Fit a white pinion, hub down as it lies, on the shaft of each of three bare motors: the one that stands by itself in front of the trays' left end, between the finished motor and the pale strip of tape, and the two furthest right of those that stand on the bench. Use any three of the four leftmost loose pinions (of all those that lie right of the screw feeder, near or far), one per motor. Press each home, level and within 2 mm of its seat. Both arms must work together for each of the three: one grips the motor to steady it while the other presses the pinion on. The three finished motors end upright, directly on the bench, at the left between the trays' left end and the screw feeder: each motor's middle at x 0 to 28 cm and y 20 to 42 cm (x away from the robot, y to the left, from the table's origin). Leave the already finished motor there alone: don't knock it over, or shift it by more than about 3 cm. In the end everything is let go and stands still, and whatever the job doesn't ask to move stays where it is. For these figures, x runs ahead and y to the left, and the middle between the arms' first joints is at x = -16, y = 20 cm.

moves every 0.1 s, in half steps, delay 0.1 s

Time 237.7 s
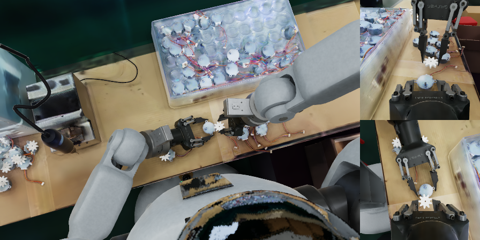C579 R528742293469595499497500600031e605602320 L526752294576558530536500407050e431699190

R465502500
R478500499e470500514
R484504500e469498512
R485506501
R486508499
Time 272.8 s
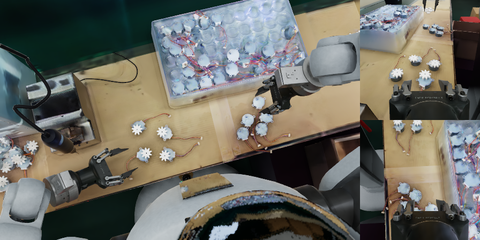C579 R557728307469595496485499599048e623579296 L466739269572558538547500412061e410661157

L498486498
L500494498
hold
hold
hold
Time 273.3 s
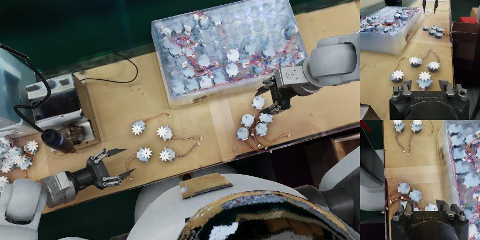C579 R557728307469595496485499599048e623579296 L466738269572558538547500412061e410660157

hold
hold
hold
hold
hold
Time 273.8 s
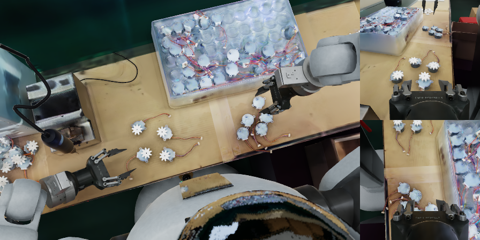C579 R557728307469595496485499599048e623579296 L466737268572558538546500411061e410659157

hold
hold
hold
hold
hold
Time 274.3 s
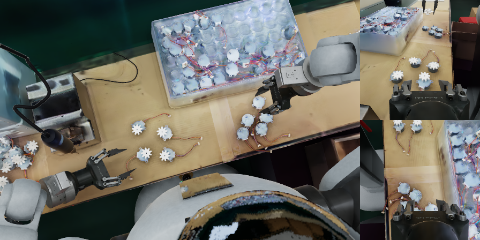C579 R557728307469595496485499599048e623579296 L466737268572558538546500411061e410659157

done
